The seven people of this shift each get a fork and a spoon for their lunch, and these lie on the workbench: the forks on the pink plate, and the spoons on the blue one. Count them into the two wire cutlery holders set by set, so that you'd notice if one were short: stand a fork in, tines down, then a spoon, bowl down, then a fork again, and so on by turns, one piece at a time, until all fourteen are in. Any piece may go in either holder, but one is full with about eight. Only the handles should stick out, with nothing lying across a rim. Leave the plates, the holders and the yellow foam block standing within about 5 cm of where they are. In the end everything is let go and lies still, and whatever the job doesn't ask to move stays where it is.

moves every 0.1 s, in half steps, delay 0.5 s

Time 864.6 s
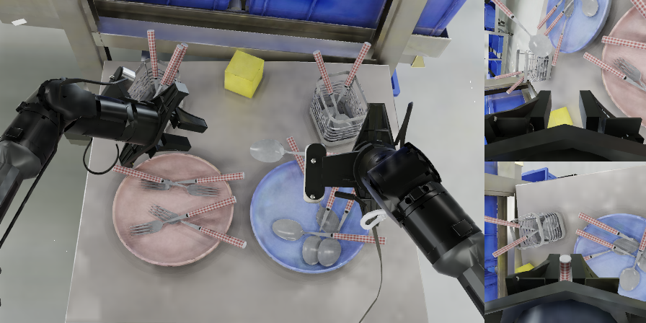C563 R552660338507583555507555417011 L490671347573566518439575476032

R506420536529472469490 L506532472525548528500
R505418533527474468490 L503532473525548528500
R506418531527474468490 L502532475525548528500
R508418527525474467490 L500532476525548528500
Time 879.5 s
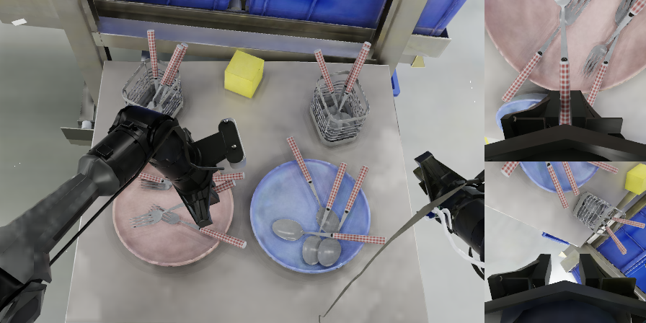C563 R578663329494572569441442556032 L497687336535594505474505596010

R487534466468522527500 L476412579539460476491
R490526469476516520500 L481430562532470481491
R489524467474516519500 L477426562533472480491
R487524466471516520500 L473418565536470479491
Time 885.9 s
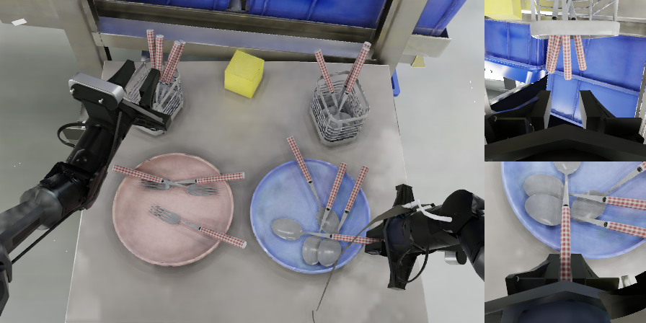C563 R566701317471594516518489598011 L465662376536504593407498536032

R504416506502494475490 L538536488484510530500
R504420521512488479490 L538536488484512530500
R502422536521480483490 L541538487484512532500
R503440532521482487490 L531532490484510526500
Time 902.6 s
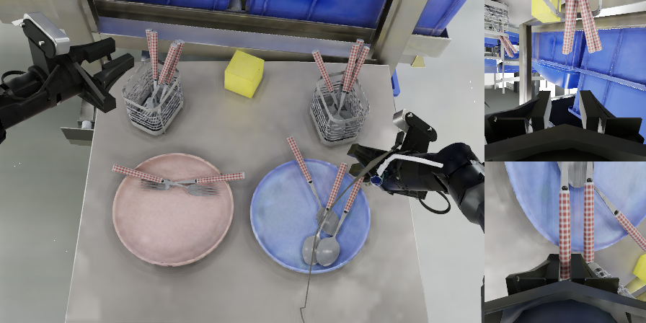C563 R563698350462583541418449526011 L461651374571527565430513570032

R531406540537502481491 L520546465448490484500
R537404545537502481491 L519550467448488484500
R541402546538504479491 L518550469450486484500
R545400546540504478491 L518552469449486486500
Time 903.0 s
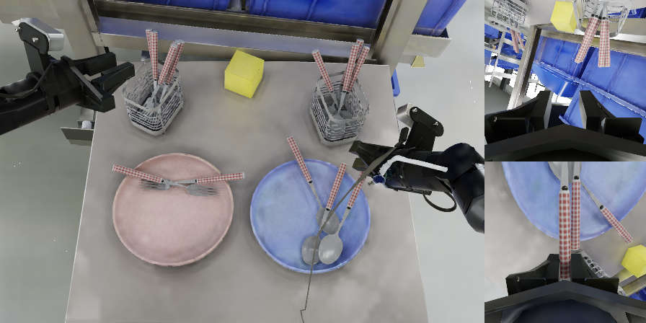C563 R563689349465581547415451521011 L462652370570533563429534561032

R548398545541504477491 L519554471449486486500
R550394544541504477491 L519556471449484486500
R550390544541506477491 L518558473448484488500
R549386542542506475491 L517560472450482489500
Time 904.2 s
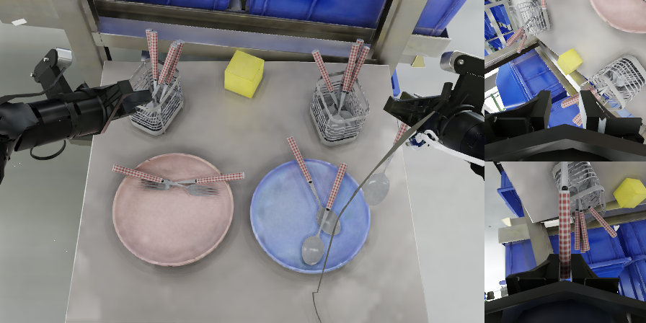C563 R575653362483558580404471501011 L468663358565554554438578496032

R435406533552496497491 L490566467456472500500
R458422525541498496491 L491556476467482505500
R467432531542498494491 L487556475469480506500
R468436538543498491491 L485560469466478507500
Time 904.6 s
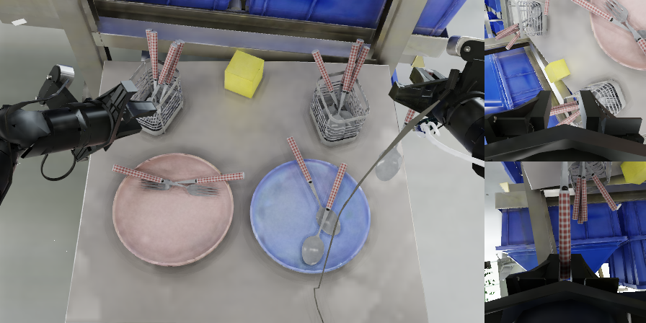C563 R572642365486546588402479495011 L470667353561561550446578469032

R466436546550498485491 L483566464461472505500
R470436548551498483491 L480572465458468506500
R479434543550500481491 L481578470462468507500
R487434538547502482491 L481578474467470510500
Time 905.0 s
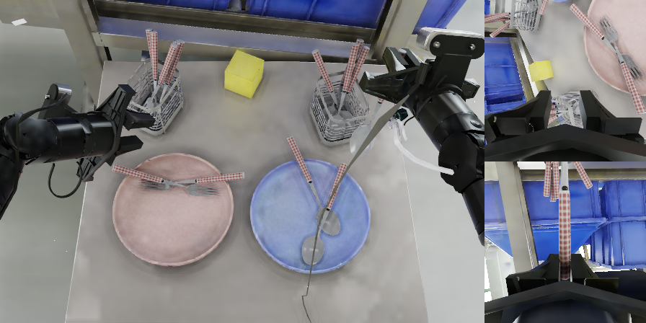C563 R562636368482533593403480488011 L469671349556567548455574450032

R492434529545502483491 L482574481474476510500
R498436519538502488491 L484566491482484512500
R502436510531502494491 L486560498488490512500
R503436503527500494491 L487558501491496511500
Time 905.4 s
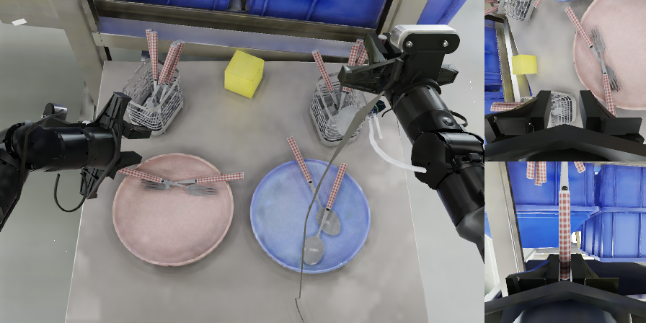C563 R555635374480520596402488483011 L468676344550574544468564430032

R504438502526500496491 L488560501493498512500
R504438502525502498491 L489564500492498514500
R504438502525502498491 L491564500490498513500
R504444500522502499491 L491560500491498511500
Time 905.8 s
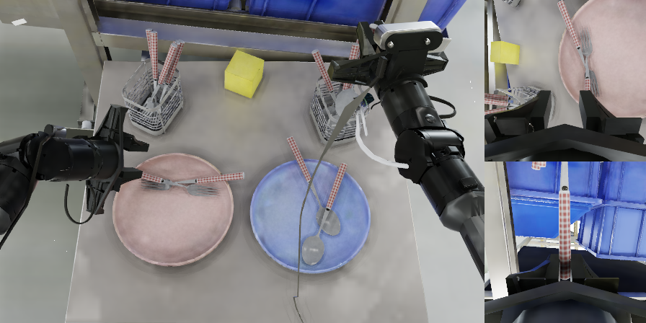C563 R553635378481513597402495482011 L467681341546578542477556421032

R504452500518502499491 L489554500493500512500
R503464499513500501491 L488550497494502513500
R501478498509500500491 L490546498494502513500
R501486498 L490544498493504512500
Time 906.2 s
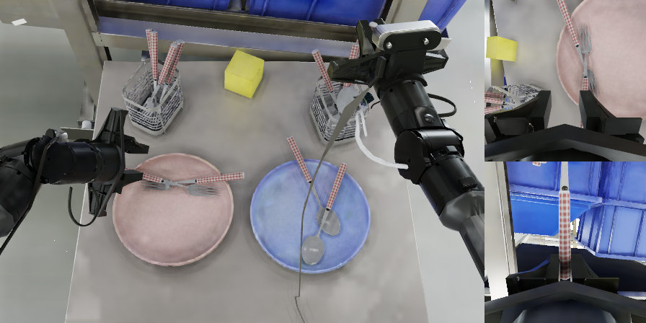C563 R553633378481511598402498481011 L467683342545579543479556419032

R502492496 L490542498493504512500
R501498498 L490542498493504512500
L490534498495502511500
L493522497499502508500
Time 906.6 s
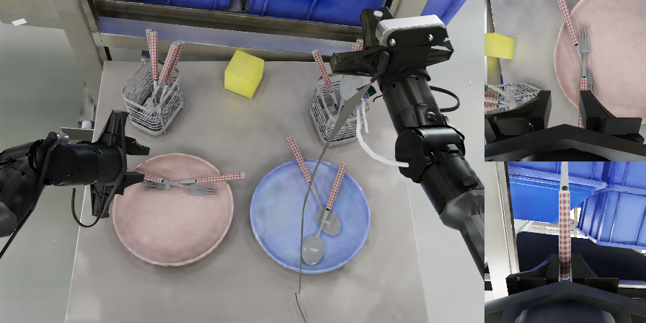C563 R553628379481504598402500481011 L467685342544579543480555419032

L496512498
L498506499
hold
hold
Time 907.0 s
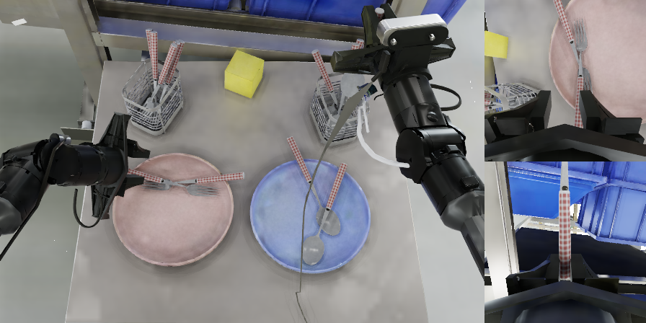C563 R554627378481502598402500481011 L467688342542581540477552418032

hold
hold
R500532500 L505518504
R500560500 L510538511
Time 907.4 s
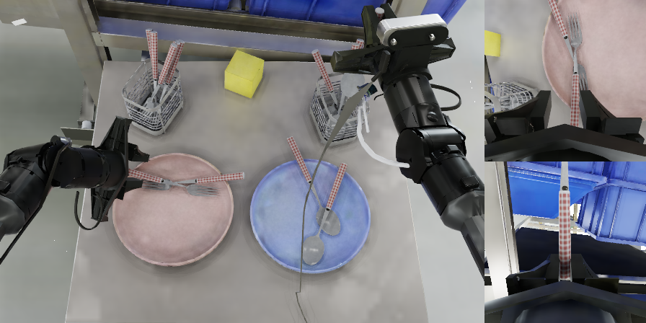C563 R554627378481502598402500481011 L466690341541582540476552418032

R497586501 L510544511
R493598501 L510538511
R490602502 L511528509
R489600500 L509522509
R489598500 L508520506
R489580500 L507514503
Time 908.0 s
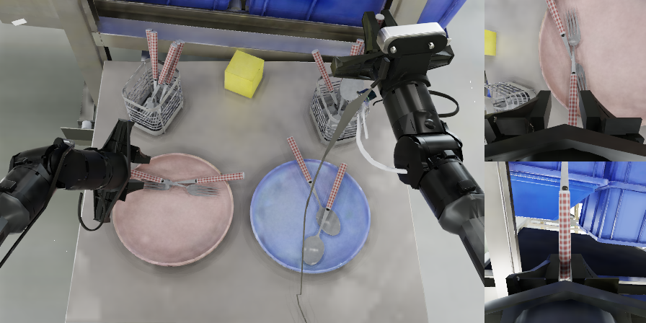C563 R555632378483501598402498483011 L467695342540583540476551418032

R490568498 L507512503
R490560498 L507512503
R490546498 L505512502
R489534500 L505510502
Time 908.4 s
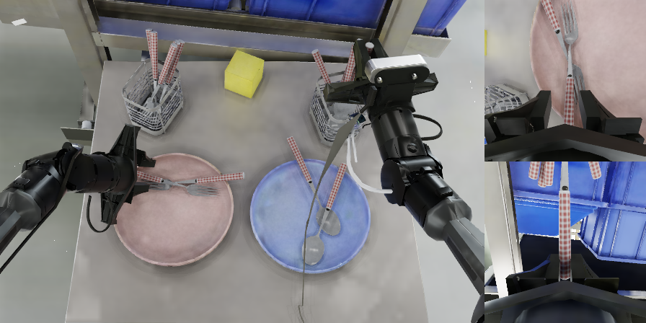C563 R554648377483502599401499483011 L468700344540583540476551418032

R489522500496496498523 L504504500
R491518500496496498523
R493510486496496498516 L503498499498502499468
R497500472495496498500 L503500499498502499468
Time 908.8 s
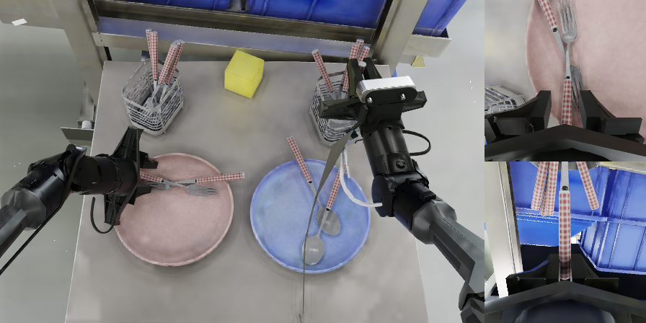C563 R554657377484501599401499484011 L468703344540583540476551418032

R501482454495496498500 L503498499498500499482
R501464444495496498500 L503496499500500500492
R495488456482496501500 L503472497500502504492
R488518473470494504500 L505446498501504512492
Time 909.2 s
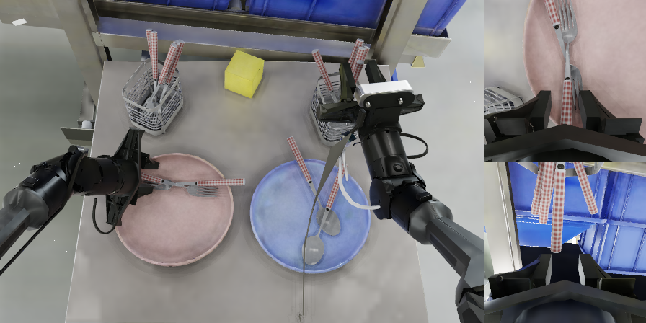C563 R554657377483501599401498483032 L469704345540582540476552418019

R485546489462496507491 L504420502505504518492
R486552498461496509491 L499402506512506523492
R487544501468498508495 L497408507512504523492
R489546500467498510500 L494408513522512520492
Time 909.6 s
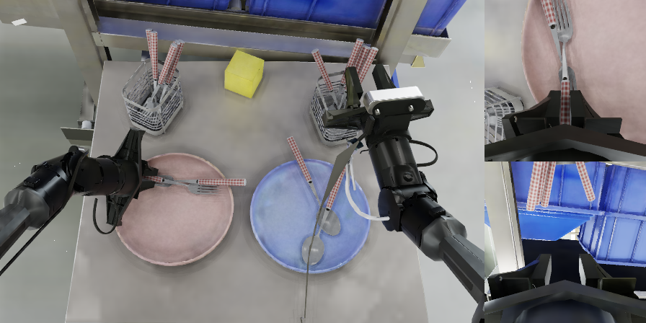C563 R555650369482502598402497482032 L469703344539583539475550417009

R487548499465498509500 L496406520529522519492
R490542498471498507500 L496424520526520511492
R489546495469498506500 L499424522530524511492
R490552493464500506500 L499420522532530512492
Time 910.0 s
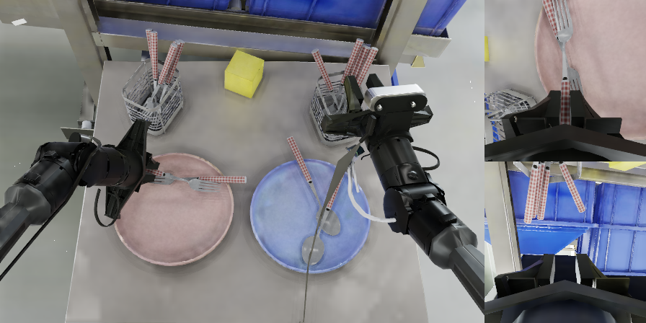C563 R553655368480517597402490482024 L470692344532586539467549420009

R489558491458500506500 L499410526537536514492
R489564486456500507500 L499404528541538516492
R490566483454502506500 L498408530541536516492
R490568478453502508500 L495412531541534516492
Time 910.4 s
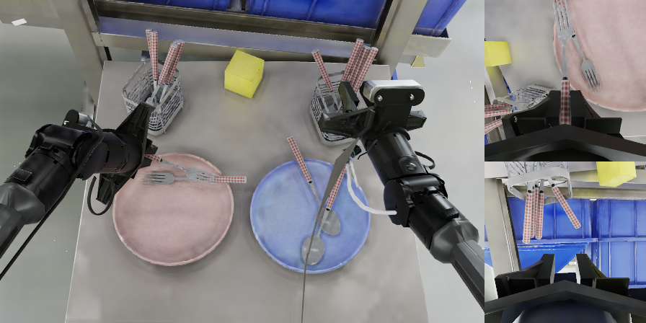C563 R552659368479528594403482484024 L470682346531584544456554429009

R494568473451504507500 L494416534542534519492
R496566470452504505500 L493418536541532520492
R498564466451504502500 L491422540540532522492
R499562462452504500500 L488426541540530522492
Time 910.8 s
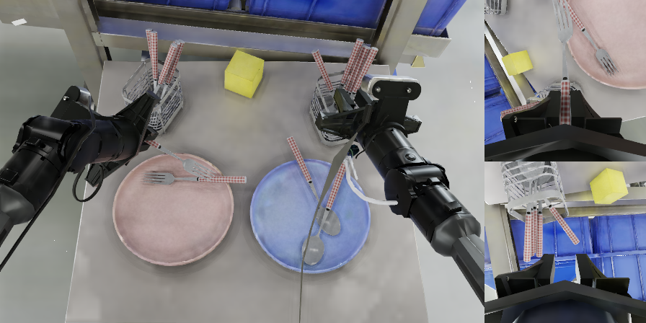C563 R551664366478544587404476488024 L470671349535579551438560450009

R502560457452506500500 L489434545540530524492
R503558453450506500500 L490442548539530526492
R505556450450508500500 L490444552538530528492
R506556446449508497500 L489444554541530527492
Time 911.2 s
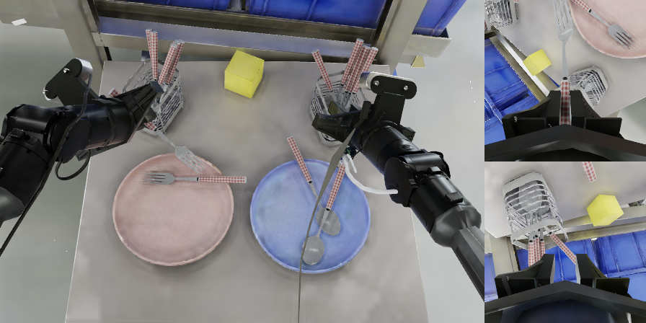C563 R550669363477559577406467497024 L470662354537574556423558474009

R509554440449508497500 L489444554541528527492
R510552437447508496500 L489442554541528527492
R510550432448508494500 L489440559542526528492
R512550429446510494500 L488438561545526527492
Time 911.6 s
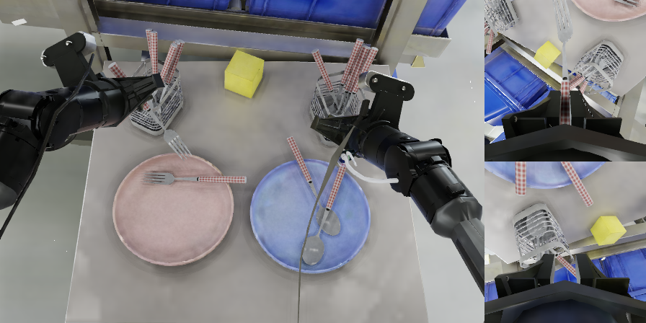C563 R550673359478572565407465508024 L469655360538570560413549498009

R512558433449508493500 L490440557542522523492
R512562439453506492500 L490442552539518520492
R511562446459504493500 L491442544535514515492
R510554452466502494500 L491444535531508509492
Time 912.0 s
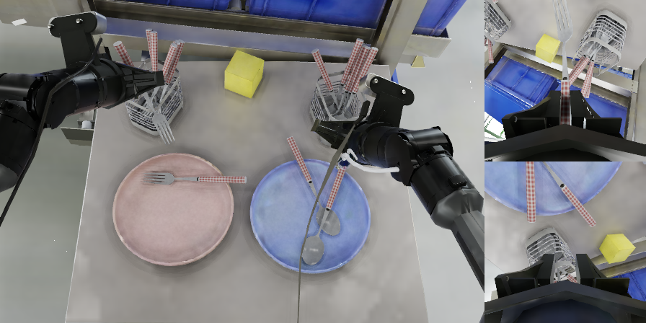C563 R550676352480583552408466519024 L468652367539567563408533521009

R508550458470500493500 L490444533530506507492
R506550461472500494500 L491446531528504506492
R506552461475500493500 L490444533528504506492
R506554461475500493500 L490442533529504504492
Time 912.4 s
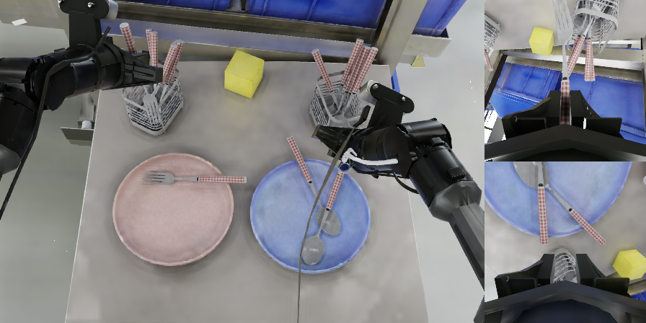C563 R551681347483590539409470529024 L467650374539565565409515539009

R506554461475498493500 L488442532529504504492
R506552466476498494500 L490442528527504503492
R508546466476498494500 L490444522524500500492
R506540466478498495500 L491446516521498496492
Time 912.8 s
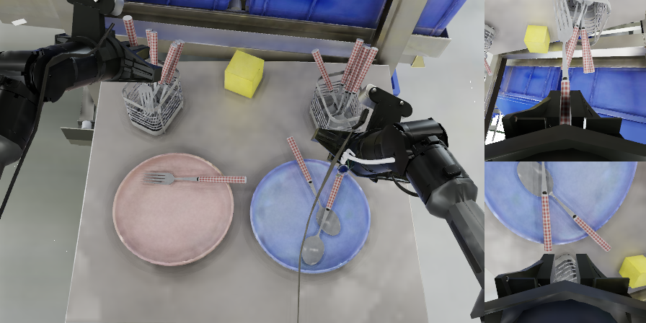C563 R551682347483591537410471531024 L467649376539564566411508545009

R506538466478498495500 L492446514519496496492
R506538466479498493500 L492446514519494496492
R508536466479498493500 L492448514518494493492
R506532468480498496500 L491454509516494494492
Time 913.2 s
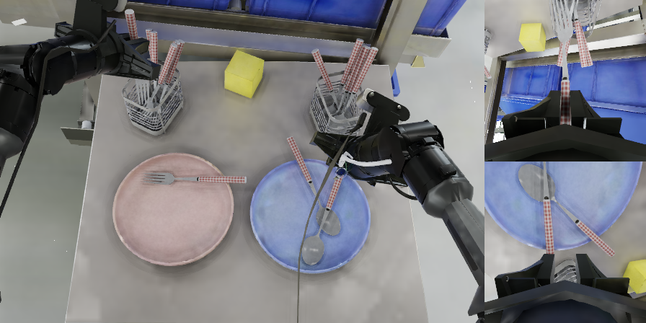C563 R551685346484592535410472532024 L467648379540562567413502550009

R507520475485498495500 L494466504511496496492
R505512483491498496500 L496474500507498499492
R502504490 L498486499
R502502496 L500496500
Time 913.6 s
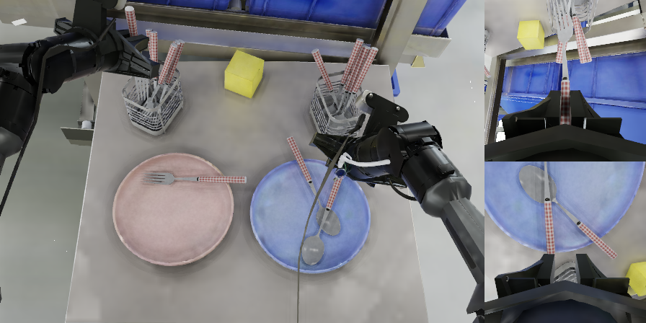C563 R551687345484593533409473533024 L467646380540560570413501549009

hold
hold
hold
R498520504 L500530500
